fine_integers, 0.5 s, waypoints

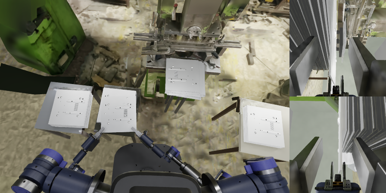R 300 119 109, 63 78 0, 0 0 -100, 30. L 291 335 106, 81 -58 0, 0 0 100, 30. Camera 71 50 1347, 36 0 -93, 3 -100 2
30009,11902,10878,-15050,5313,-5350,2973,29100,33460,10585,14451,7382,7427,3013

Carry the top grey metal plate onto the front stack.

30102,11853,10783,-15092,5284,-5385,0,29191,33394,10543,14479,7360,7455,0
